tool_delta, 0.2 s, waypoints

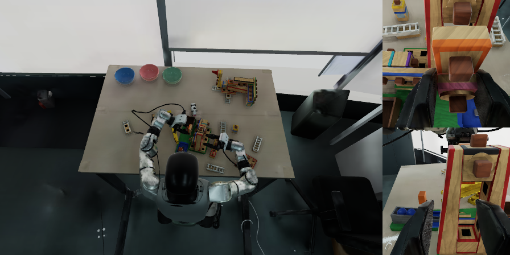R 99 999 472, -96 -1 27, 27 1 96, 42. L 9 995 525, 83 52 -21, -24 -1 -97, 31. Camera 1139, 2 88 48, 100 -2 0

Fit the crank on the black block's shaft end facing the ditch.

R500499502501500500498 L503501503499501501469
